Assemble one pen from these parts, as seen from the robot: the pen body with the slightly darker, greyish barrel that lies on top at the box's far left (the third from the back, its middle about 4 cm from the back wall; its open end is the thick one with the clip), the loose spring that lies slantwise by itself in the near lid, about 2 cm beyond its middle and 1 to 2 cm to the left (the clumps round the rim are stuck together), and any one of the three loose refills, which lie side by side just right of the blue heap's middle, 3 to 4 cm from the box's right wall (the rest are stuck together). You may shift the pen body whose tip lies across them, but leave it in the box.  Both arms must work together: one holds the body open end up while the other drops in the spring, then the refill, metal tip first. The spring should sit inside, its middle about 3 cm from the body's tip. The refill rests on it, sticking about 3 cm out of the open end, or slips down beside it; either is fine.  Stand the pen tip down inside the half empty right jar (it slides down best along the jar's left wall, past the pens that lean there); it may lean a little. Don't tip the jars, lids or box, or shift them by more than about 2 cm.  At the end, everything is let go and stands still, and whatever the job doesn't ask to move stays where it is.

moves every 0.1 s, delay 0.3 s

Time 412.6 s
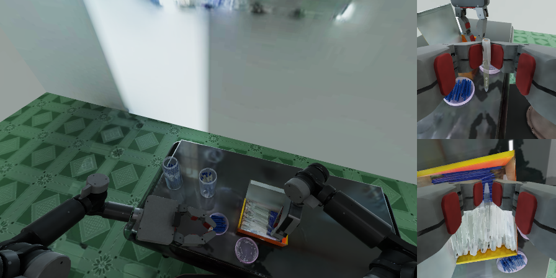C548 R575723319496600493451492413022e599613269 L507690309593537495494500400014e404613270 E500548

R499503500 Le499506491
R499503499 Le499506491
R500502499 Le499506491
R500502500 Le499506491
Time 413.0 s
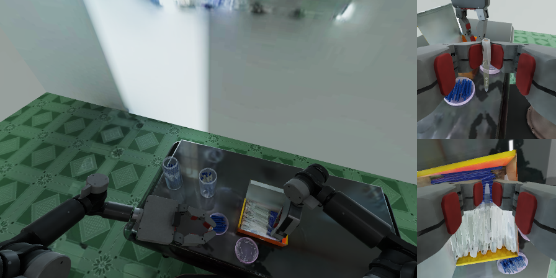C548 R575724319496600493451492413022e599613269 L507690310593537495494500400014e404613270 E500548

R500503500 Le500506491
R500503500 Le500506491
Le499506491
Le499506491
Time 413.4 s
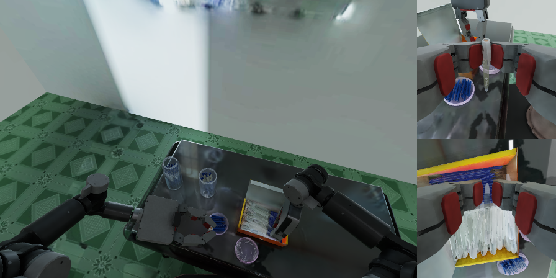C548 R574725319496600493451492413023e598613269 L507690309593537495494500400014e404613270 E500548

Le499506491
Le499506491
hold
hold
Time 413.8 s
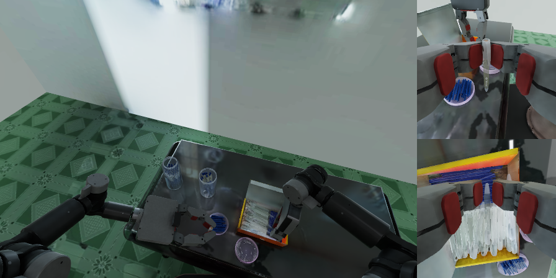C548 R574725319496600493451492413022e598613270 L507690310593537495494500400013e404613270 E500548

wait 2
R500499500 Le500506491
Le500506491
R500500500500499500492 Le499506491
R500500500500499500493 Le499506491
Le500506491
Le500506491
Le499506491
Le499506491
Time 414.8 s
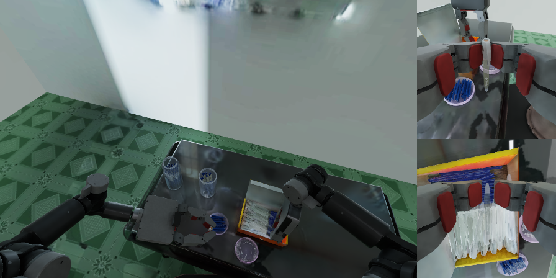C548 R574725319496600493452492413013e598613270 L507690310593537495494500400014e404613270 E500548

Le499506491
Le499506491
Le500506491
Le500506491
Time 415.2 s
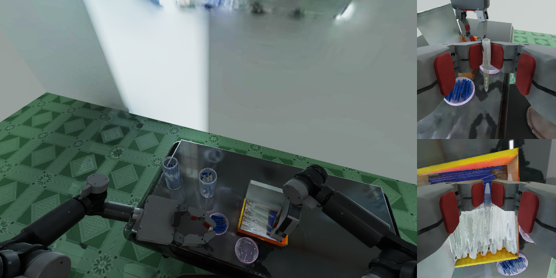C548 R574725319496600493452492413015e598613270 L507690310593537495494500400014e404613270 E500548

Le499506491
Le499506491
Le499506491
Le499506491
Le500506491
Le500506491
Le499506491
Le499506491
Le499506491
Le500506491
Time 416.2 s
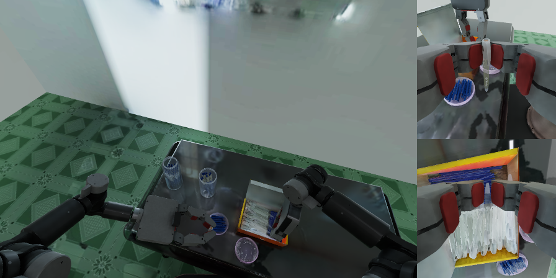C548 R574725319496600493452492413015e598613270 L507690310593537495494500400013e404613270 E500548

Le500506491
Le499506491
Le499506491
Le499506491
Le499506491
R500499500 Le500506491
Le500506491
R499499501 Le500506491
R499500501 Le499506491
R498500502 Le499506491
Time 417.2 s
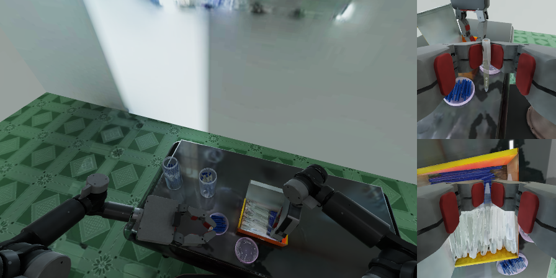C548 R574724319496600493452492413015e598613270 L507690310593537495494500400014e404613270 E500548

R498500502 Le500506491
R498500502 Le500506491
R499501501 Le499506491
R499501502 Le499506491
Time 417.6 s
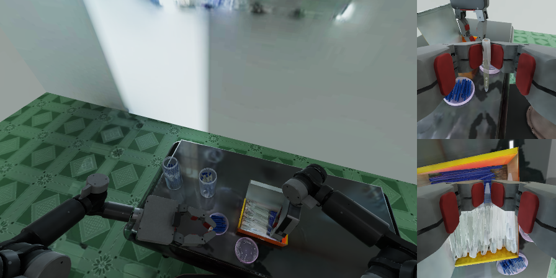C548 R574724320496600493452492413015e598612270 L507690310593537495494500400013e404613270 E500548

R498500502 Le499506491
R498500501 Le500506491
R499500501 Le500506491
R499500502 Le499506491
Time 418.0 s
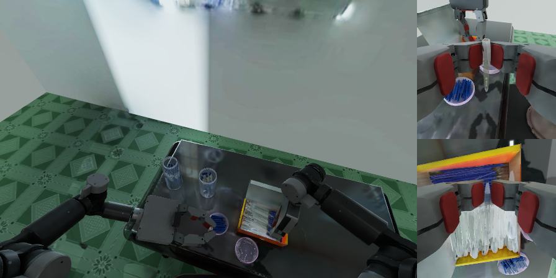C548 R574724320496600493452492413015e597612271 L507690309593537495494500400014e404613270 E500548

R498500502 Le499506491
R498500502 Le500506491
Le500506491
Le499506491
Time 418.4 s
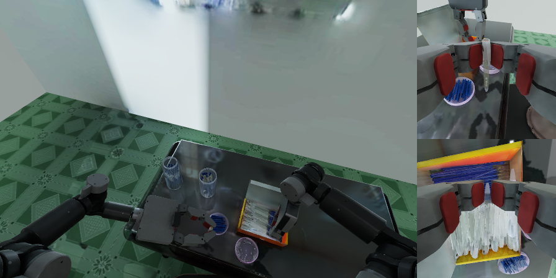C548 R573724321496600493452492413015e597611272 L507690309593537495494500400013e404613270 E500548

Le499506491
Le499506491
Le499506491
Le500506491
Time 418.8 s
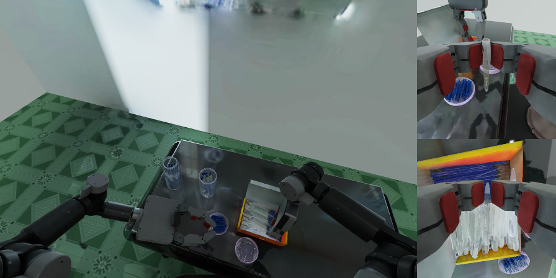C548 R573724321496600493452492413015e597611272 L507690309593537495494500400014e404613270 E500548

Le500506491
Le499506491
Le499506491
Le500506491
Le500506491
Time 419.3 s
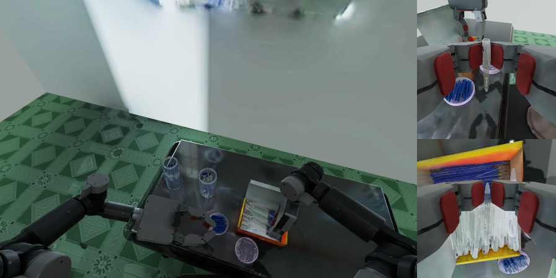C548 R573724321496600493452492413015e597611272 L507690310593537495494500400014e404613270 E500548

Le499506491
Le499506491
Le499506491
Le500506491
Le500506491
Le499506491
Le499506491
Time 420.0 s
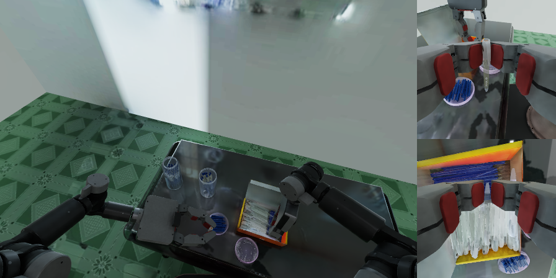C548 R573724321496600493452492413015e597611272 L507690310593537495494500400014e405613270 E500548

Le499506491
R500501500 Le500506491
R500502500 Le500506491
Le500506491
Le500506491
Le500506491
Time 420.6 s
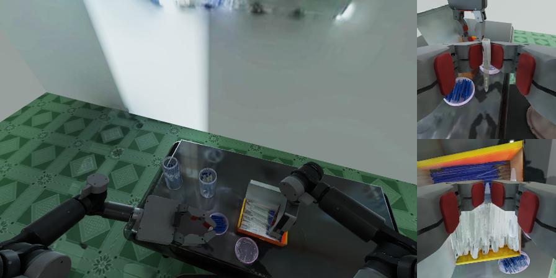C548 R573725321496600493452492413014e597611272 L507690310593537495494500400014e405613270 E500548

Le499506491
Le499506491
Le500506491
Le500506491
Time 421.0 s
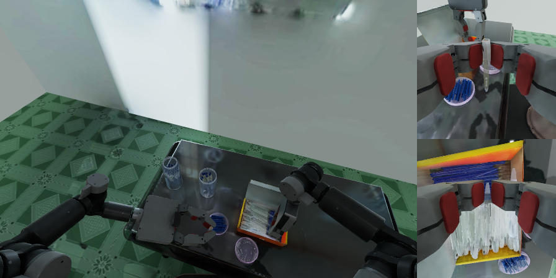C548 R573725321496600493452492413014e597611272 L507690310593537495494500400014e405613270 E500548

Le499506491
Le499506491
Le500506491
Le500506491
Le499506491
Le499506491
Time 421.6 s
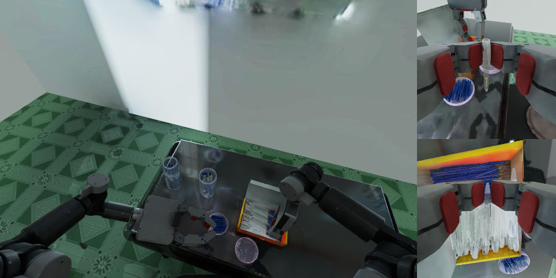C548 R573725321496600493452492413014e597611272 L507690309593537495494500400014e405613270 E500548

Le500506491
Le500506491
R500500500500500500506 Le499506491
R500500500500500500506 Le499506491
Le500506491
R500499500 Le500506491
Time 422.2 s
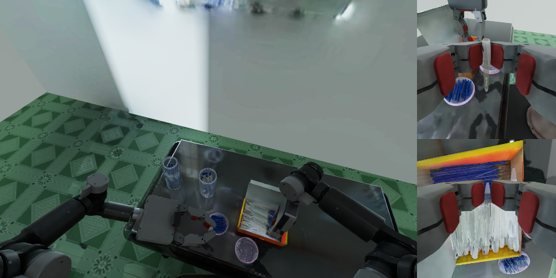C548 R573725321496600493452492413016e597611272 L507690310593537495494500400014e405613270 E500548

R500495500 Le499506491
R500492500 Le499506491
R501485501 Le500506491
R501479502 Le500506491
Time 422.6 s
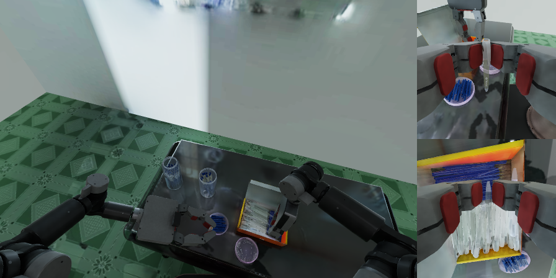C548 R572723322496600493452492413019e597611272 L507690310593537495494500400014e405613270 E500548

R500487502 Le499506491
R500498501 Le499506491
Le500506491
Le500506491
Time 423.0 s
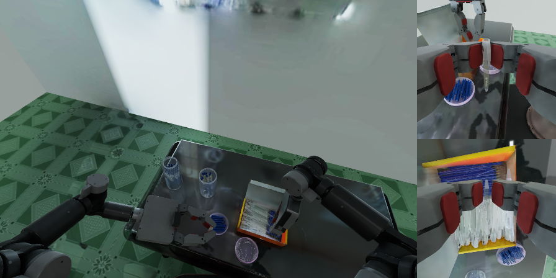C548 R572717322496600493452492412019e597611272 L507690310593537495494500400014e405613270 E500548

Le499506491
Le499506491
Le500506491
Le500506491
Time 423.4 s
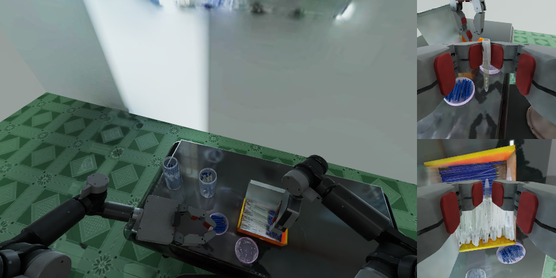C548 R572717322496600493452492412019e597611272 L507690309593537495494500400014e405613270 E500548

Le500506491
Le499506491
Le499506491
Le500506491
Le500506491
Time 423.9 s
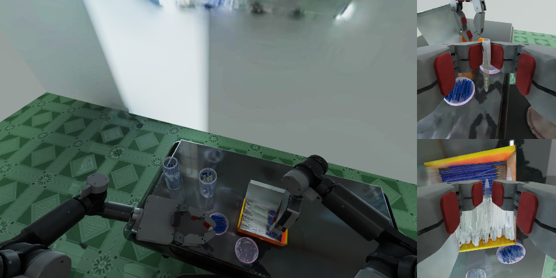C548 R572717322496600493452492412019e597611272 L507690310593537495494500400014e405613270 E500548

Le499506491
Le499506491
Le500506491
Le500506491
Le499506491
R501499501500508499500 Le500506491
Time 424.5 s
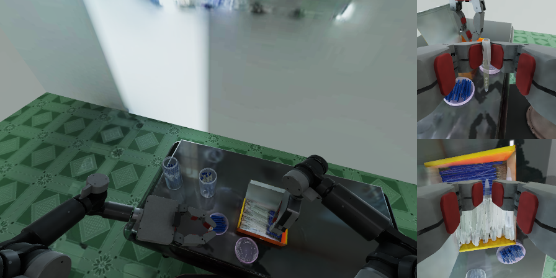C548 R572717322496600493452492412019e597611272 L507690309593537495494500400014e405613270 E500548

R501497502500516499500 Le501506491
R501497502500518499500 Le500506491
R502498503501518499500 Le500506491
R501498503501518499500 Le500506491
R501498502500518499500 Le499506491
R501499502500518499500 Le499506491
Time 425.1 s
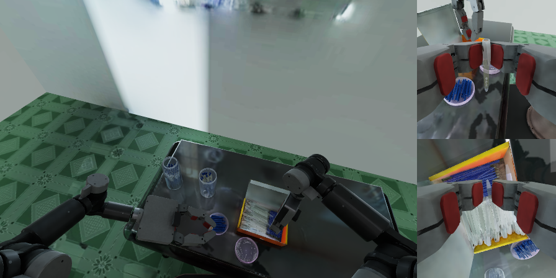C548 R574716323496600495431493428019e596612271 L507690310593537495494500400013e405613270 E500548

R501499502501518499500 Le500506491
R501499502501518499500 Le500506491
R501500502500518499500 Le500506491
R501501502500517499500 Le500506491
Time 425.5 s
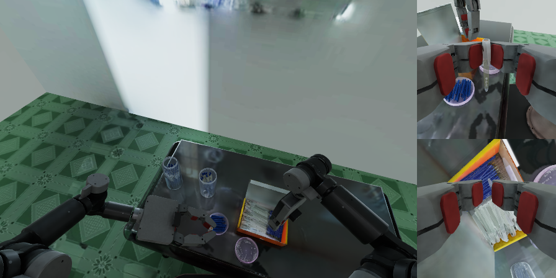C548 R574715324496600497413495450019e594612269 L507690309593537495494500400013e405613270 E500548

R502501502501518499500 Le500506491
R501501502501517499500 Le499506491
R500501502500515499500 Le499506491
R500501501500510500500 Le500506491
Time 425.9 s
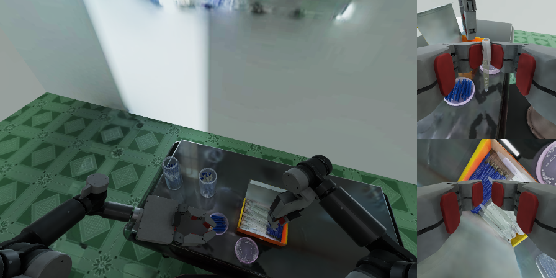C548 R575715325497600499403497476019e591613268 L507690310593537495494500400014e405613270 E500548

R501501501500509500500 Le500506491
R501501501500511499500 Le500506491
R501501501500511499500 Le500506491
R500501501500507500500 Le499506491
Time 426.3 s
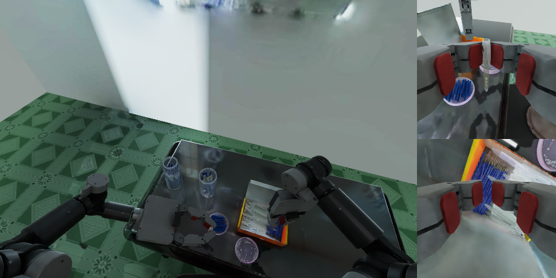C548 R576716325498600499400497492019e589613267 L507690310593537495494500400014e405613270 E500548

R500501501500507500500 Le499506491
R501502502501510499500 Le500506491
R501502502501510499500 Le500506491
R500501500500507500500e505501501 Le500506491
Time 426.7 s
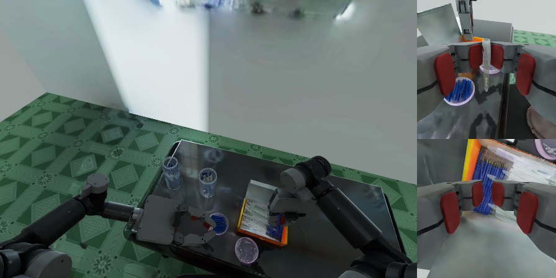C548 R576716326498600499400498507019e588613267 L507690309593537495494500400014e405613270 E500548

R500502500500508500500e506501502 Le500506491
R502502501500509499500 Le499506491
R501502501500510499500 Le499506491
R500502501500508500500 Le500506491
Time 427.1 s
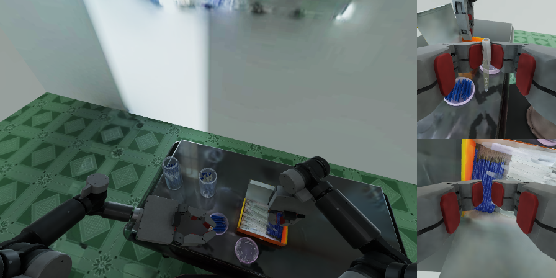C548 R576716327499600501403499522019e588613267 L507690310593537495494500400014e405613270 E500548

R500501501500504500500 Le500506491
Le500506491
Le500506491
Le499506491
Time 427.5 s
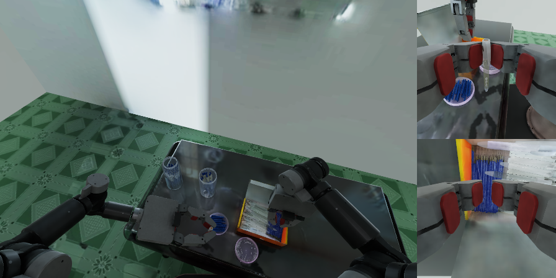C548 R577717327500600501405500533019e588613267 L507690310593537495494500400014e405613270 E500548

Le499506491
Le500506491
Le500506491
Le500506491
R500503502500500500491 Le500506491
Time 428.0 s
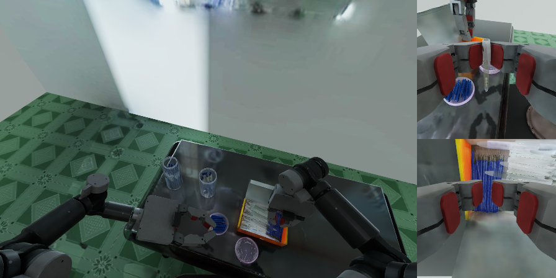C548 R577717327500600501406500533019e588613267 L507690310593537495494500400014e405613270 E500548

R500506503500500500491 Le500506491
R500506503 Le500506491
R500506503 Le500506491
R501505503 Le500506491
R501504503 Le500506491
R500504503 Le500506491
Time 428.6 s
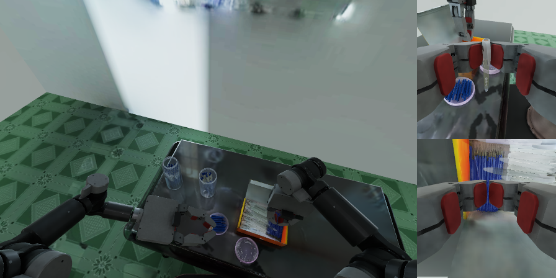C548 R577720329500600501405500533009e588612269 L507690310593537495494500400014e405613270 E500548

R500504502e507500503 Le500506491
R501503501e507501502 Le500506491
R502503500 Le500506491
R500504500 Le500506491
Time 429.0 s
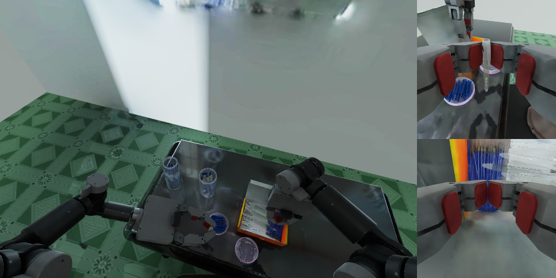C548 R576721330500600501406500533009e588611270 L507690310593537495494500400014e405613270 E500548

R500504500 Le499506491
R500503500 Le499506491
R500502499 Le500506491
R500502499 Le500506491
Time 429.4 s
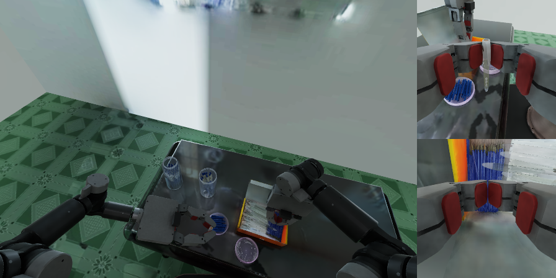C548 R577723330500600501406500533009e590611271 L507690309593537495494500400014e405613270 E500548

R500503500 Le500506491
R500503500 Le500506491
R501503500 Le500506491
R500503500 Le500506491
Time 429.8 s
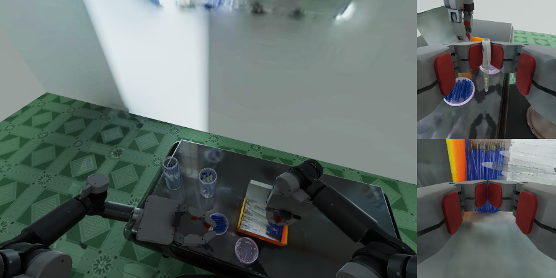C548 R577724330500600501406500533009e590610271 L507690310593537495494500400014e405613270 E500548

R500502500 Le499506491
R500502500e505501501 Le499506491
R500502500e506501501 Le500506491
R502502500 Le500506491
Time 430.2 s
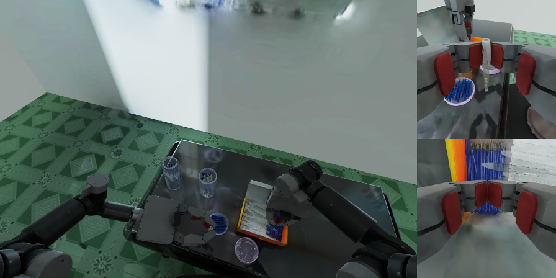C548 R577725330500600501406500533009e590610271 L507690309593537495494500400014e405613270 E500548

Le500506491
Le500506491
Le500506491
Le500506491
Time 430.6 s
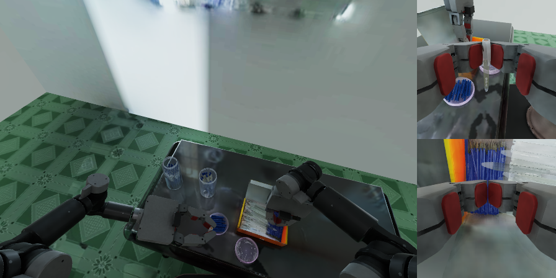C548 R577725330500600501406500533009e591610272 L507690309593537495494500400013e405613270 E500548

Le500506491
Le499506491
R500499500 Le501506491
R500497500 Le501506491
R500498500 Le500506491
Le500506491
Le500506491
Le500506491
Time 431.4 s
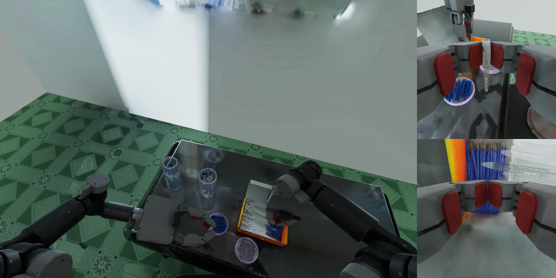C548 R577724330500600501406500533009e591610272 L507690310593537495494500400014e405613270 E500548

Le500506491
Le500506491
Le500506491
Le500506491
R499501500 Le501506491
R500502500 Le501506491
R500503500 Le500506491
R500503500 Le500506491
R500502500 Le500506491
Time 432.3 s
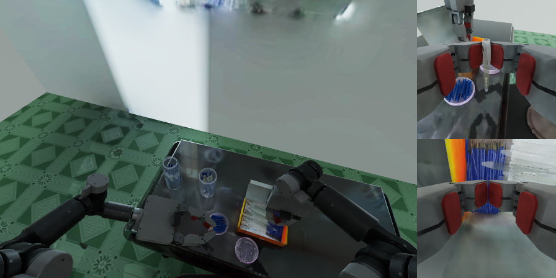C548 R577725330500600501406500533009e591610272 L507690310593537495494500400014e405613270 E500548

Le500506491
Le500506491
Le500506491
Le500506491
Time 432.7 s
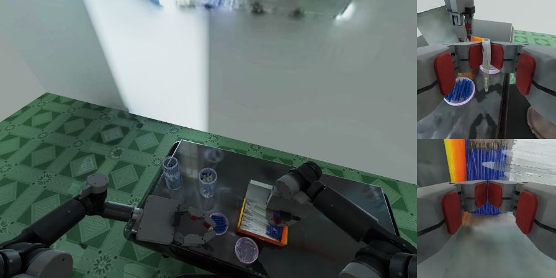C548 R577726330500600501406500533009e591610272 L507690310593537495494500400014e405613270 E500548

Le500506491
Le500506491
Le500506491
R500501500 Le501506491
R500502500 Le501506491
Le500506491
Le500506491
Le500506491
Le500506491
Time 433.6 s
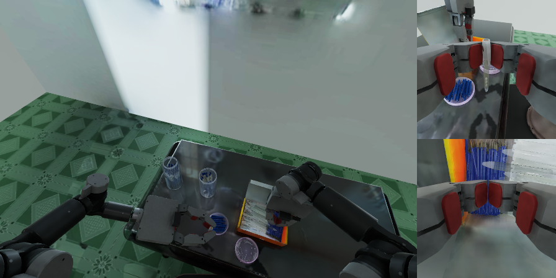C548 R577726330500600501406500533009e591610272 L507690310593537495494500400014e405613270 E500548

Le500506491
Le500506491
R500501500 Le501506491
R500502499 Le501506491
Le500506491
Le500506491
Le500506491
Le501506491
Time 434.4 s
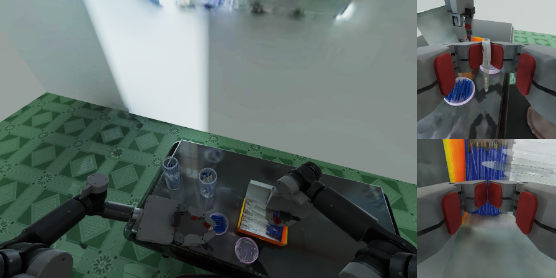C548 R577726330500600501406500533009e591610272 L507690310593537495494500400014e406613270 E500548

Le501506491
Le500506491
R500501501 Le501506491
Le501506491
Le501506491
Le501506491
Le501506491
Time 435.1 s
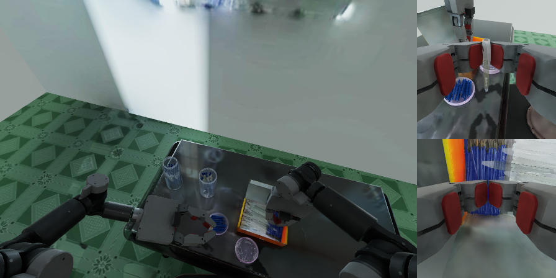C548 R577726330500600501406500533009e591610272 L507690310593537495494500400014e406613270 E500548

Le500506491
Le500506491
Le501506491
Le501506491
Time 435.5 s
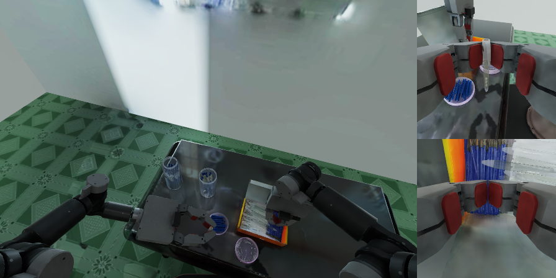C548 R577726330500600501406500533009e591610272 L507690310593537495494500400014e406613270 E500548

Le500506491
Le500506491
Le501506491
Le501506491
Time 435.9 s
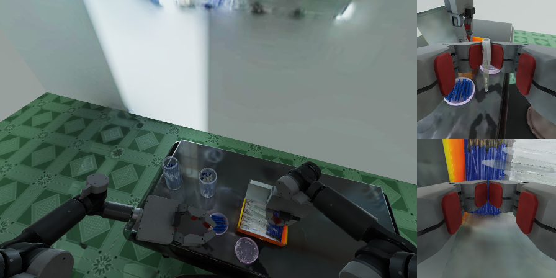C548 R577726330500600501406500533009e591610272 L507690310593537495494500400014e406613270 E500548

Le500506491
R499501500 Le501506491
R498501500 Le502506491
Le501506491
Le501506491
Le501506491
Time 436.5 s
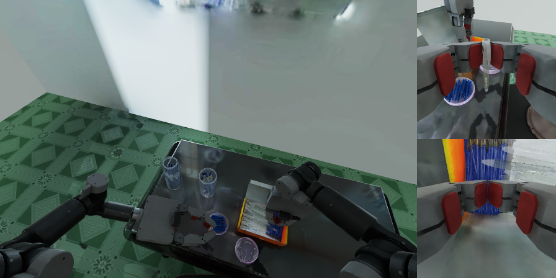C548 R577726330500600501406500533009e591610272 L507690310593537495494500400014e406613270 E500548

Le500506491
Le500506491
Le501506491
Le501506491
R499500500 Le502506491
R498499501 Le502506491
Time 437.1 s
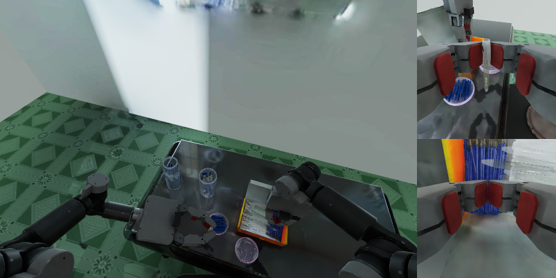C548 R577726330500600501406500533009e591610273 L507690309593537495494500400014e406613270 E500548

Le501506491
Le500506491
Le501506491
Le501506491
Le501506491
